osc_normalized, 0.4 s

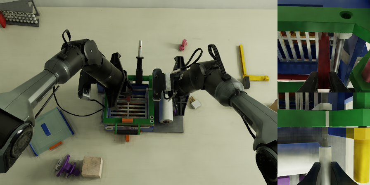R 361 -116 88, 25 24 -94, 97 0 26, 12. L 352 9 102, -1 -49 -87, 100 -1 -1, 13. Camera 3 2 849, 42 -3 -91, 0 -100 4

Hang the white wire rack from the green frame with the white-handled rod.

[0.000, 0.059, -0.001, 0.000, 0.000, 0.000, 0.87, -0.001, -0.002, -0.005, 0.000, 0.000, 0.000, 1.00]
